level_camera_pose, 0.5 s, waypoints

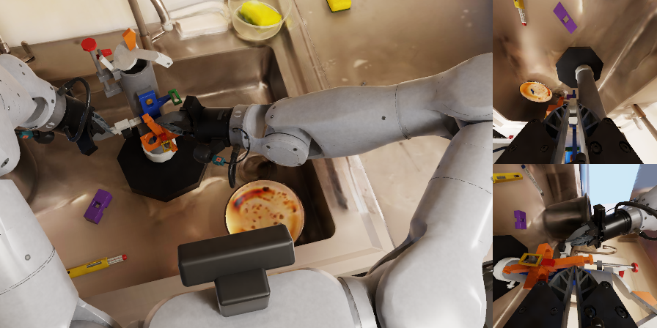R -158 812 483, -93 26 25, -24 -97 10, 0. L -258 855 490, 43 88 22, -44 0 90, 10. Camera 1115, 0 90 44, 100 0 0
R461703371407526525476403510000 L436714373543588522456500590010

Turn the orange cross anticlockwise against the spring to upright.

L437714373543588522455500589000
